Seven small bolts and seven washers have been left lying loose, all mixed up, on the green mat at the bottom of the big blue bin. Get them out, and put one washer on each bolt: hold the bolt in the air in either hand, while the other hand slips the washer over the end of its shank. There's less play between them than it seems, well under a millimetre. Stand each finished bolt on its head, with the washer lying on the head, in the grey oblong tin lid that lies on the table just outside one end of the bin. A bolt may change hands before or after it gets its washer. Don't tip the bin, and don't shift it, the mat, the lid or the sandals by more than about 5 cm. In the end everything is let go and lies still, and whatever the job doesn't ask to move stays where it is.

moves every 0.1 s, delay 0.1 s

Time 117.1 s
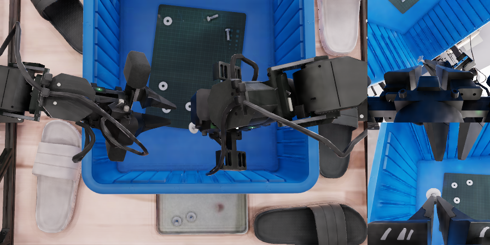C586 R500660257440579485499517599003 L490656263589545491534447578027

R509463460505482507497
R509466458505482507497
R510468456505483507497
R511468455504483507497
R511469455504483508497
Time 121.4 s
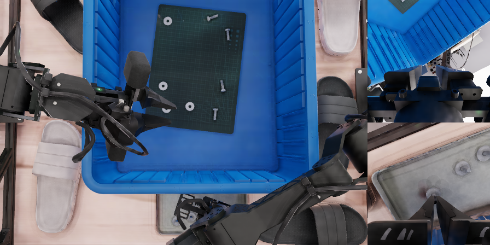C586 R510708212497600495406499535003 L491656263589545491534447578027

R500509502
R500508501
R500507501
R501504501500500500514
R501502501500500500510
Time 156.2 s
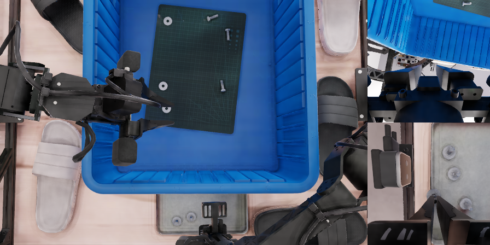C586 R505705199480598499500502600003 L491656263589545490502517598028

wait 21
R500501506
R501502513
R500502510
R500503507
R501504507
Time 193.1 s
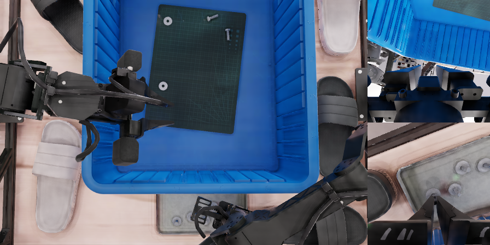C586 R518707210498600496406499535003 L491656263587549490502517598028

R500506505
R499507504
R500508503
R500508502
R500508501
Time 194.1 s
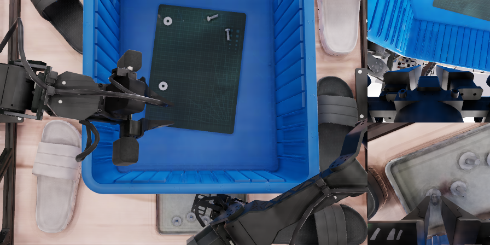C586 R518712212497600496406499534012 L491656263587549490502517598028

hold
hold
R501490502
R502482504
R500483498
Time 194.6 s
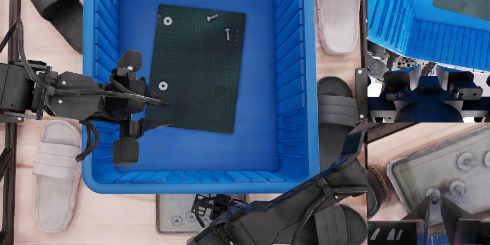C586 R518709213497600496406499534012 L491656263587549490502517598028

R499490490
R498494486
R499495486
R500496489
R500476496500501500519
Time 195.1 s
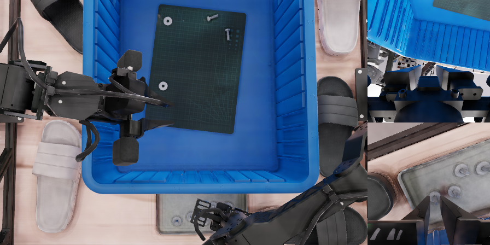C586 R518705207497600496406499534012 L491656263587549490502517598028

R500456500500501500519
R500444503499500502512
R500445505497500504500
R501447508495503507500
R502447511494505508500
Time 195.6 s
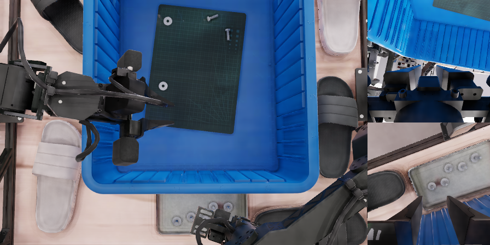C586 R518681208493599492407496535031 L491656263587549490502517598028

R503449517494508508500
R503450521494511507500
R504453527494512508500
R505456530495512508500
R507460535495512508500
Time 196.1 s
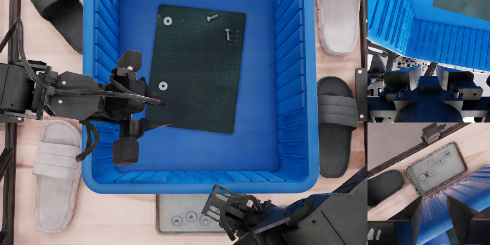C586 R519657219476596485415487552031 L491656263587549490502517598028

R507461537494511509500
R508464540495511508500
R508466541495511508500
R508468543495512507500
R508469544495512507500
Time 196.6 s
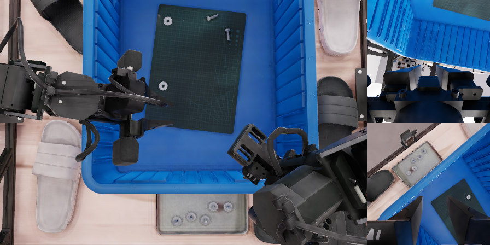C586 R522638239460590483430481569031 L491656263587549490502517598028

R505482526498507505500
R503494508
hold
hold
hold
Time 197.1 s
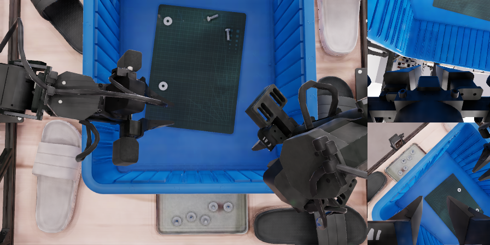C586 R523633245455588484435480573031 L491656263587549490502517598028

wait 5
L502501504500499501500
L507506511502498505500
L516511524504496509500
L521518536506494514500
L523524547506493517500
L522529558506492520500
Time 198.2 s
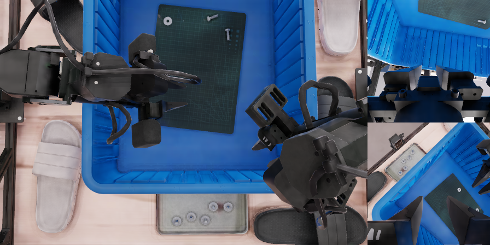C586 R523633245455588484435480573031 L497662274579561499493511599028

L519534565504491523500
L512537571502491524500
L503539572500491524500
L495539570499492523500
L489537565497493522500
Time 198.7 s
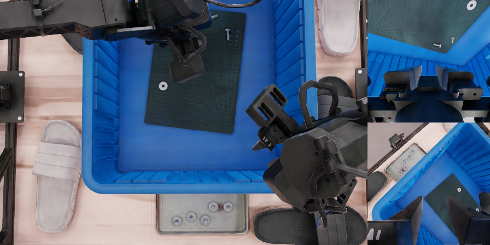C586 R523633245455588484435480573031 L503680307548587511475501597028

L485533557495494519500
L483528546495495515500
L485522534496496511500
L491513519497498507500
L496504507
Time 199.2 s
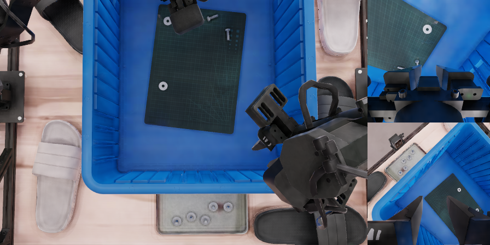C586 R523633245455588484435480573031 L495695332520598507466500594028

hold
hold
hold
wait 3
L505504499
L509507497
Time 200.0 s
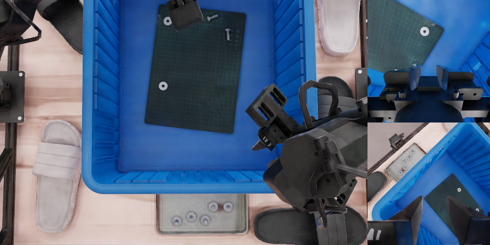C586 R523633245455588484435480573031 L495695332520598507466500594028

L511509497
L511510496
L512510496
L512510496
L509508498
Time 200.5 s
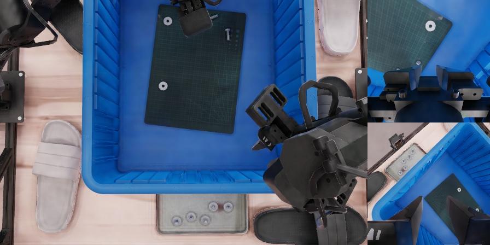C586 R523633245455588484435480573031 L500699330520598506467501594028

L508507497
L509509497
L510511497
L510511497
L508509497
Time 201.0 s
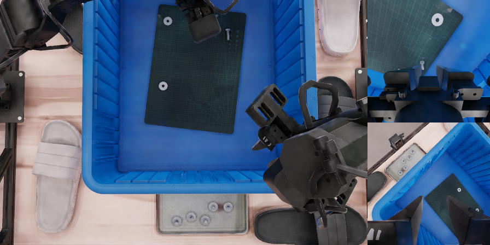C586 R523633245455588484435480573031 L505704328520598506467501594028

L508510498
L508512498
L508512497
L505508498
L505508499
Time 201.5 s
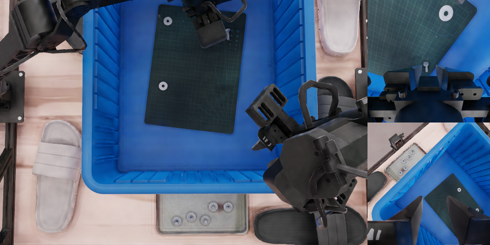C586 R523633245455588484435480573031 L509710327520598506467501594028

L505512499
L503510499
L501507500
L500506500
L500505500500500500472
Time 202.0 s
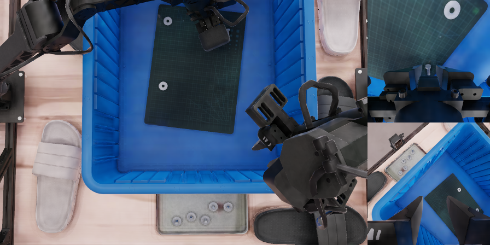C586 R523633245455588484435480573031 L510713326520598506467501594028

L500503500500500500472
L500501500500500500484
L500501500500500500491
L499501500500500500491
L499501500500500500491
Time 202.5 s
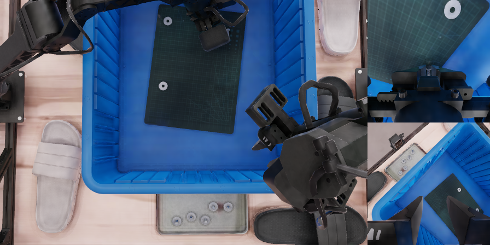C586 R523633245455588484435480573031 L510714326520598507467500594010

L498494498
L497485497
L491470487504502495491
L486458480507504490491
L481456472508506487491
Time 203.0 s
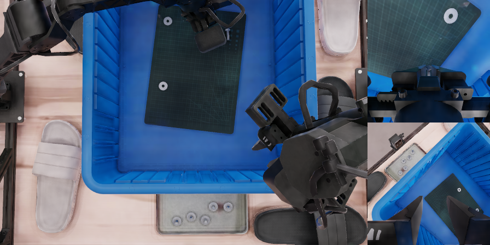C586 R523633245455588484435480573031 L507704322526596510469498595010

L479459470507506487491
L476462469506506486491
L476463468505505486491
L475464466504505485491
L475465466504505485491
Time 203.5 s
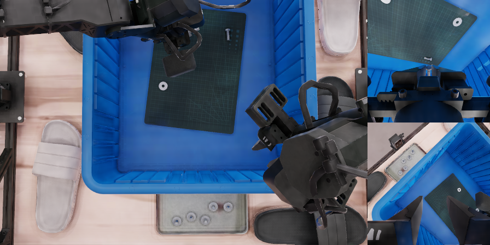C586 R523633245455588484435480573031 L497686308547587515477495597011

L475466466503505485491
L475466465501505485491
L474466465500505485491
L473467465499505485491
L473467464498505484491
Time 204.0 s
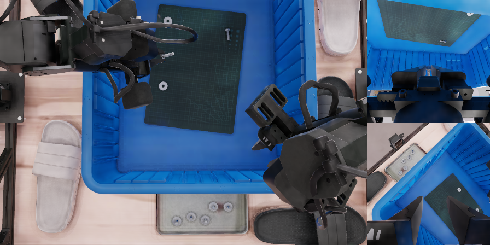C586 R523633245455588484435480573031 L484668290569571513485497599011

L473467463497505484491
L473468463496504485491
L473468464495504485491
L473469464494505485491
L473469463494505485491
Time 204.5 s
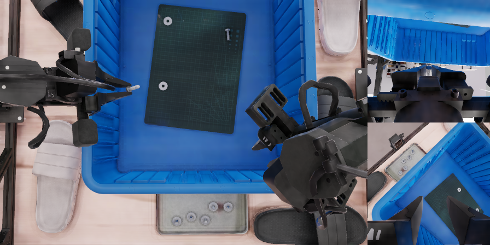C586 R523633245455588484435480573031 L470650270587549502494507600011

L472469463492505486491
L472469463491505487491
L483481479494503492491
L494494493498501497491
hold
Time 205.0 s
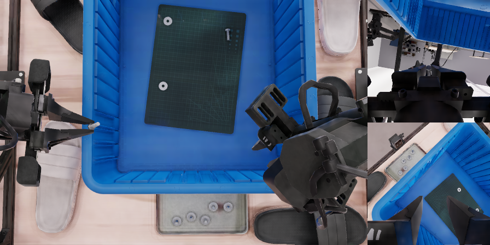C586 R523633245455588484435480573031 L460640257594533493502517598011

hold
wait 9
R495504501500501499500
R482514505500504497500
R465528510500508494500
R450543516500512492500
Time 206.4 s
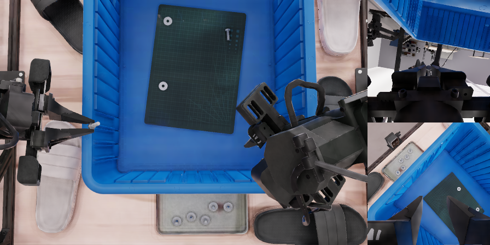C586 R518637247457589486437481576031 L460639257594533492502517598011

R441557525500515490500
R438569534499517489500
R442579543499518488500
R449586550499519488500
R459587552498519488500
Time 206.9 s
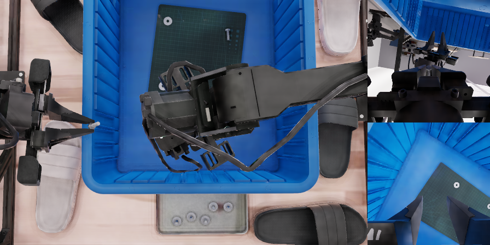C586 R491671263472596496458492591031 L460639257594533492502517598011

R471582551498517490500
R482573545498514491500
R490557535498511493500
R495534521499506496500
R498513508
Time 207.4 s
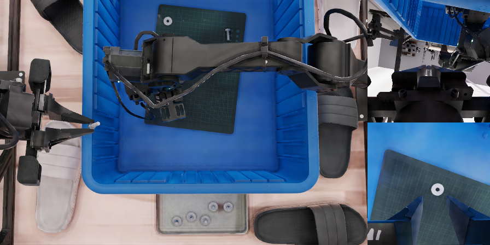C586 R482709286488599498483499599031 L460640257594533492502517598011

R499501501
hold
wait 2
R499503500
R498506500
R498508499
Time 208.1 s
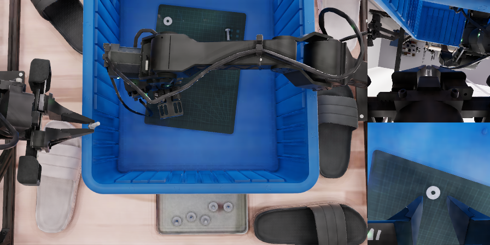C586 R481709286488599499483499599031 L460640257594533492502517598011

R499509499
R500509499
R500508500
R500507500
R500506500
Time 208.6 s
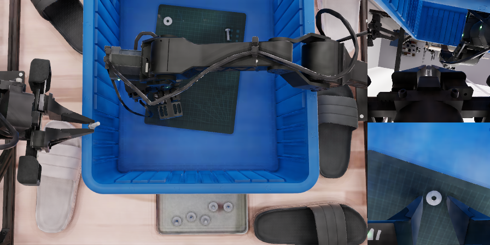C586 R481713286488599499483499599031 L460640257594533492502517598011

R500503500500500500469
R501502500500500500469
R501501500500500500480
R501501500500500500480
R501501500500500499480
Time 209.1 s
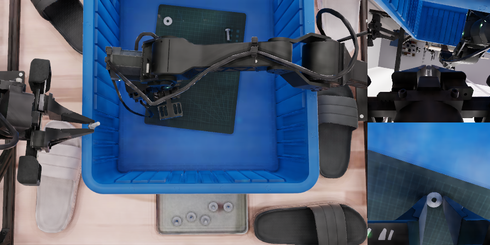C586 R481714286487599499483499599020 L460640257594533492502517598011

R502493499
R502485500
R504474500500500501490
R505465501
R503477501
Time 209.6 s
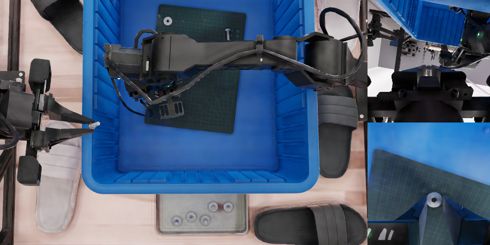C586 R482705286487599499483499599020 L460640257594533492502517598011

R501492500
hold
hold
hold
hold
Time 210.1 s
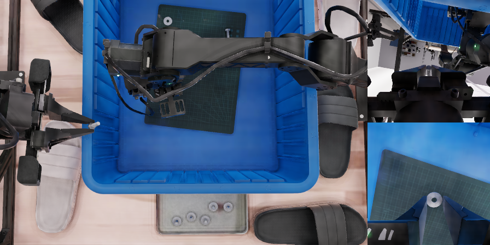C586 R482703286487599499483499599020 L460640257594533492502517598011

R500497499500501501490
R500489494500501503490
R501477489499502507490
R504467484499504510490
R507459479498505512490
R511454476497505513490
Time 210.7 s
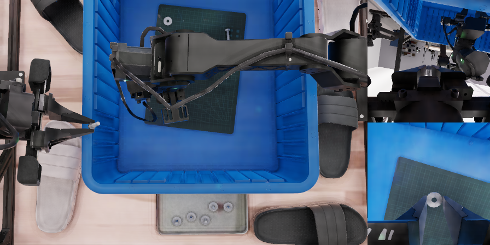C586 R483691280475597498488499599020 L460640257594533492502517598011

R517452475496505515490
R522452474495506516490
R527454474494506516490
R530457476493505516490
R531463478492504515490
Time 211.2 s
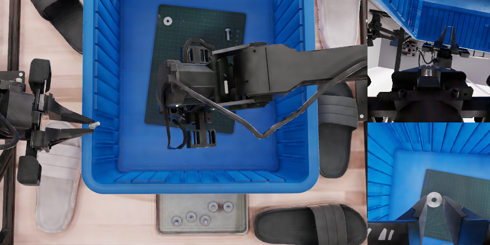C586 R492669269452588494496504600020 L460640257594533492502517598011

R531469482492504513490
R529474484492503512490
R526481488493503510490
R519487492495502507490
R512493496497501504490
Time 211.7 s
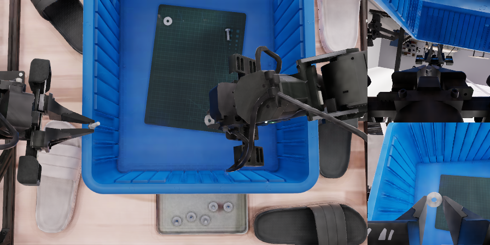C586 R506655261435575488500516599020 L460640257594533492502517598011

R505497498
hold
hold
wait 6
L505501499
L518504496
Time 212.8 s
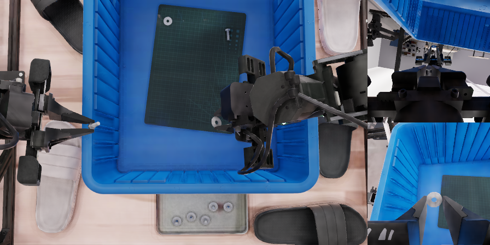C586 R508654260433573487500517598020 L461640257594533492502517598011

L535511492
L549518491
L557526494
L560532498
L557537503
